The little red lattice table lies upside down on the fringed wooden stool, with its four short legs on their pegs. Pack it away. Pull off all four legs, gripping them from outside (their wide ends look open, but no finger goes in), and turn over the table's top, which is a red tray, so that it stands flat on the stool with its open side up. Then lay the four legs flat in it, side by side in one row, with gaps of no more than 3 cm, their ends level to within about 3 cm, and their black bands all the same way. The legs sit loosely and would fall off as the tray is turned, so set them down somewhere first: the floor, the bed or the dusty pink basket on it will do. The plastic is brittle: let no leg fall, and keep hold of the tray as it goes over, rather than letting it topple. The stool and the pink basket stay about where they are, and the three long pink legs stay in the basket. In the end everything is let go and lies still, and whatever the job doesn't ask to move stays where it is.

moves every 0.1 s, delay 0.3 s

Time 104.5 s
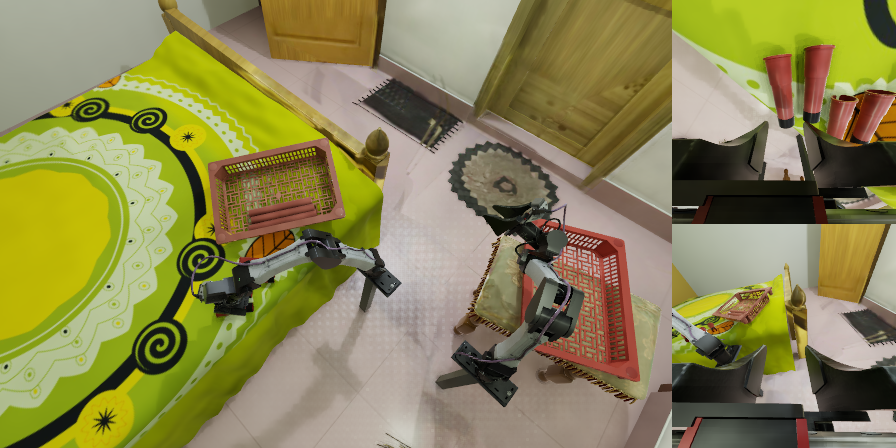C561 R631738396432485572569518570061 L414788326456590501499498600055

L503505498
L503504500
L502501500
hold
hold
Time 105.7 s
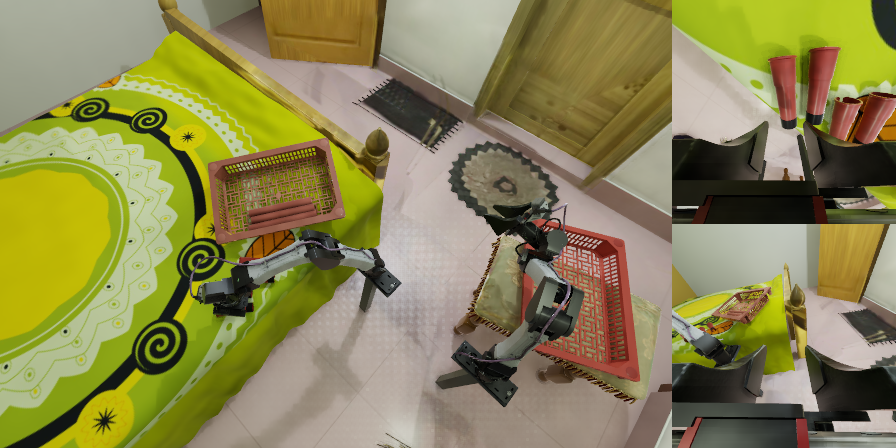C561 R632738396432485572570518570061 L414789325458591499497499600055

L487523501498493500500
L485509501497495503500
L485500502497498504500
L487500503498500504500
L488500503499501504500
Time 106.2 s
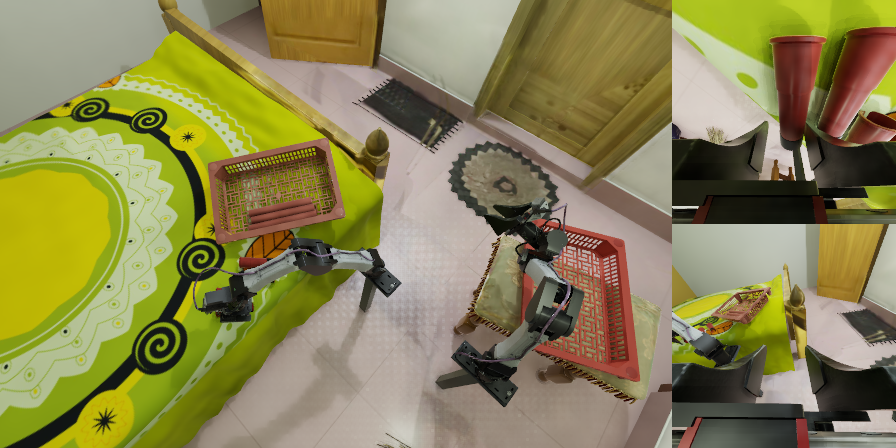C561 R632738396432485572570518569061 L416804324468595498487498599055

L489500504499501503500
L489500504499501503500
L490500504499501503500
L495500503
L498501501
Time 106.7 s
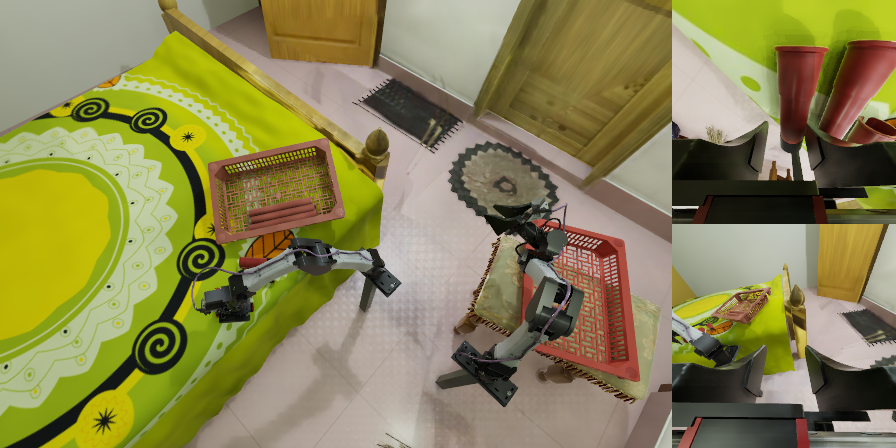C561 R632738396432485572570518569061 L414804324467594495484499599055

hold
L503501499
L503501499
L503501500
L503501501
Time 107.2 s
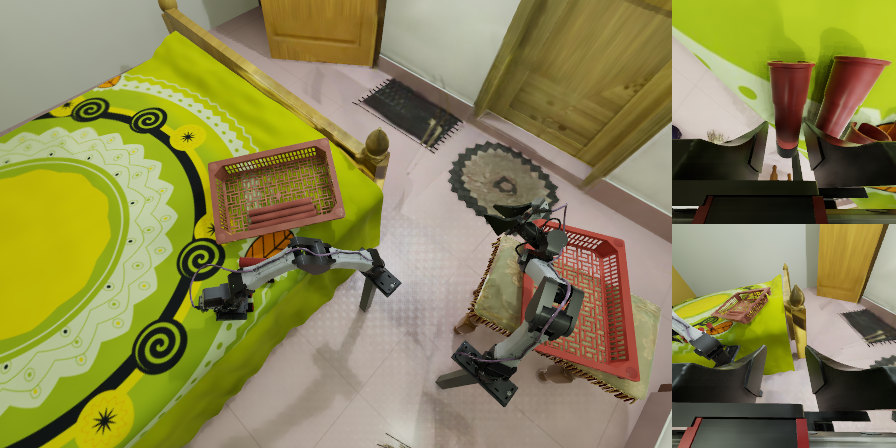C561 R632738396432485572570518569061 L412804325464593495485500599055

L503501501
L503501500
L503501501
L503502501
L502501501
L502501501
L502501501
L502501501
L502501500
L502501500
L502501501
L502501501500500499460
L502501501500500499460
L502501500500500499461
L502501499500500499467
L502501499500500499467
L502501500500500499467
L502486500
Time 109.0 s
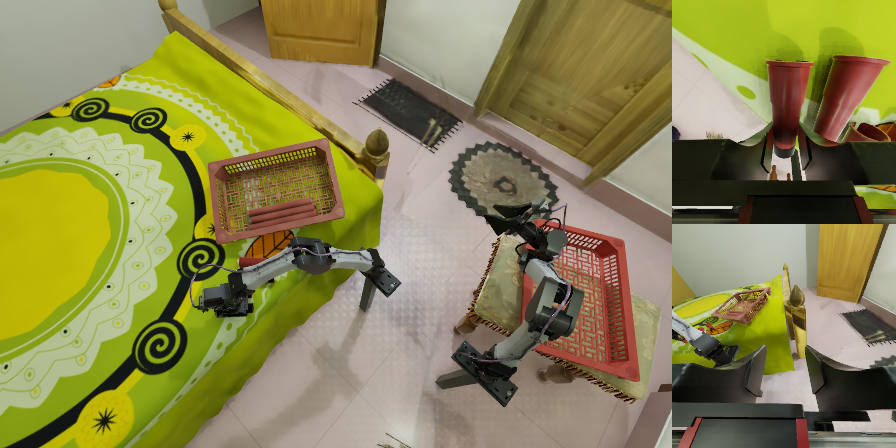C561 R632738396432485572570518569061 L412804326464593495485499599035

L501472500
L507451503501502501490
L511433505502504503490
L513426526505510507490
L512417546508517511490
L512425568512522515490
L514443585515526514490
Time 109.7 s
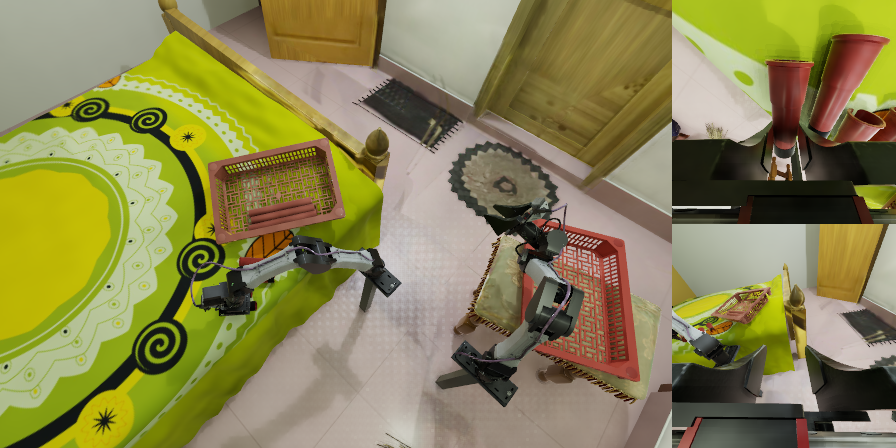C561 R632738396432485572570518569061 L416801327470595497485498599035

L518460594517528512490
L518466591517528513490
L521463585518527515490
L521457581518526518490
L525453578519526520490
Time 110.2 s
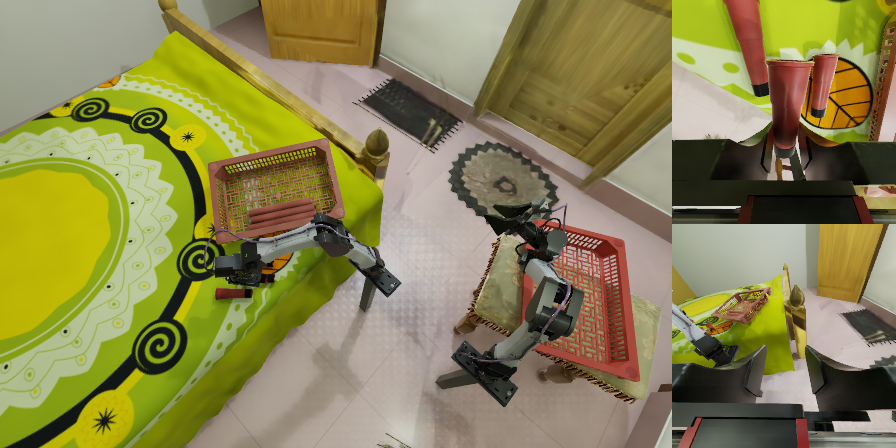C561 R632738396432485572570518569061 L426782349467593516507486599035

L530454577520527519490
L537455573521527518490
L542456570522528518490
L549456566523528517490
L554456563524529517490
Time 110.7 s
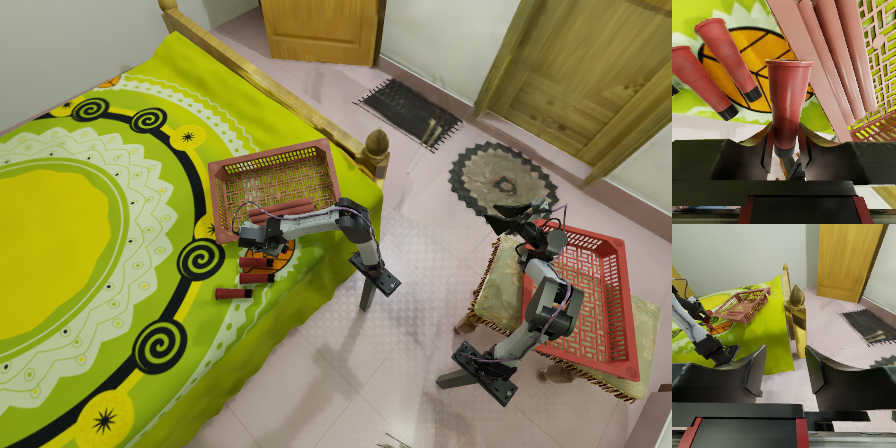C561 R632738396432485572570518569061 L444777379473586543536468588035

L557456561525530516490
L560457560526531515490
L563458559527532514490
L566459557528532513490
L568459553528532512490
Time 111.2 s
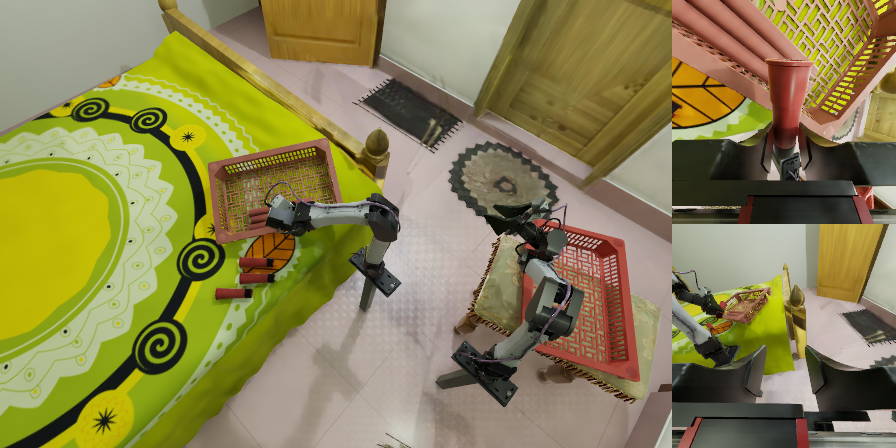C561 R632738396432485572570518569061 L471768404486571570566454559035

L570460551529532511490
L573460547530533510490
L575461543530533508490
L577461538530532506490
L578461533530532505490
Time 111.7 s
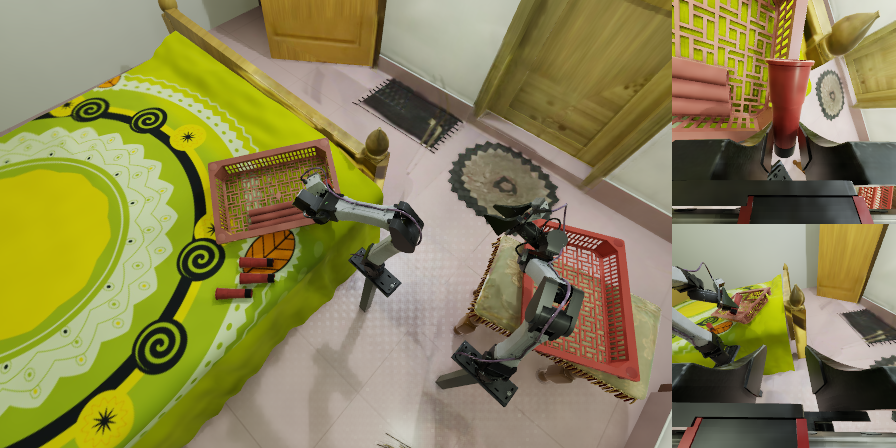C561 R632738396432485572570518569061 L501762422514552584584449517035

L579462527530531503490
L577461522530530502490
L577461516530529501490
L577460512530529501490
L579461506531529500490
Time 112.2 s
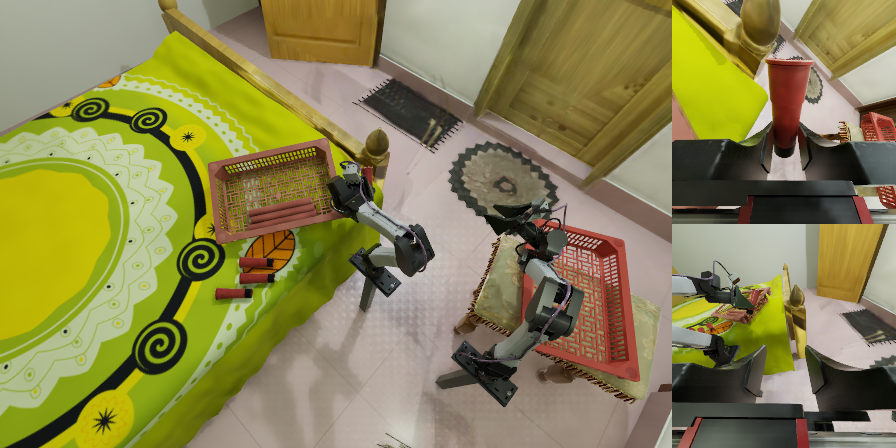C561 R632738396432485572570518569061 L535759433550531581582451469035

L580462502532528500490
L579465497531526499490
L578466495531525498490
L576467490531523496490
L574468486531522494490
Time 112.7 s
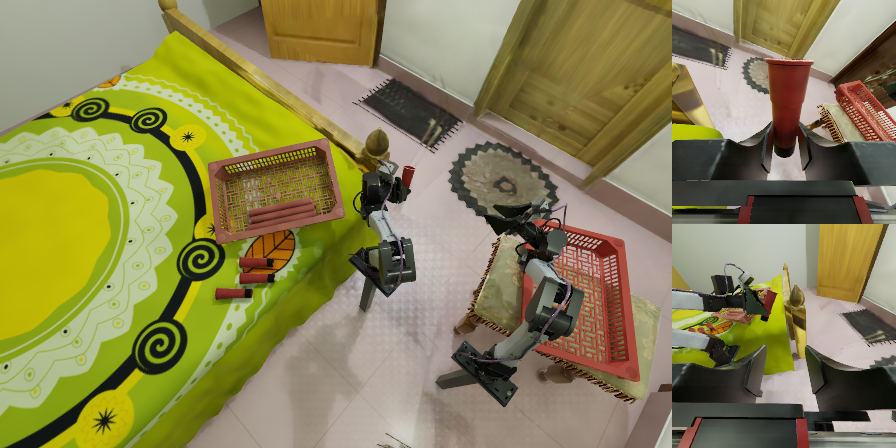C561 R632738396432485572570518569061 L570757432582513556556459428035

L572469477531522492490
L571468472531522490490
L562467469529519489490
L554466470528517489490
L540462479525510488490
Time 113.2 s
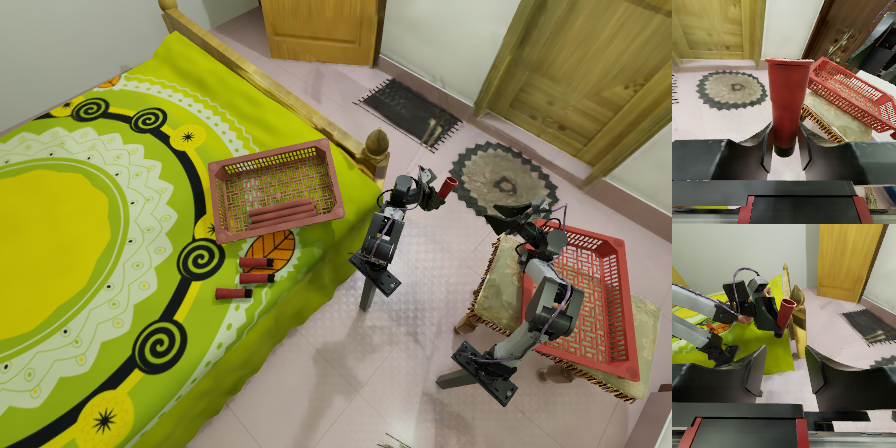C561 R632738396432485572570518569061 L600758422597504525525472407035

L531461487522506489490
L519461499519501489490
L511462506516499489490
L506464509514498490490
L505466509513499491490
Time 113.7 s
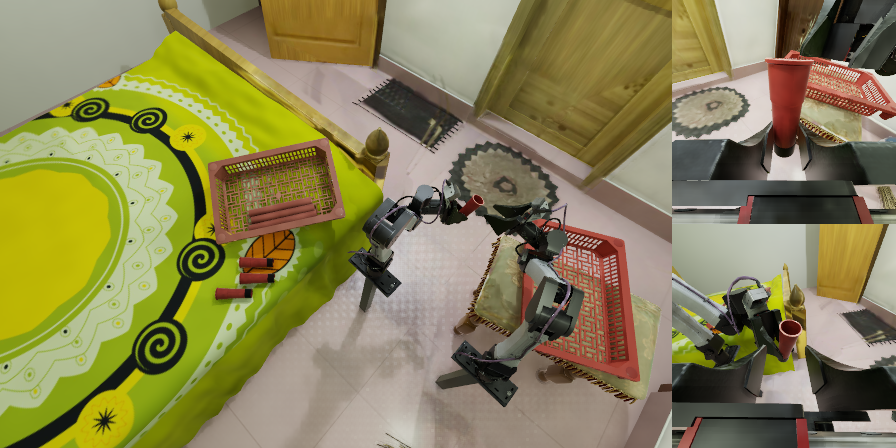C561 R632738396432485572570518569061 L621760405600499499498486401035

L505466508513499491490
L505466508512499491490
L504470506511499492490
L502478503508499494490
L500487501505500496490
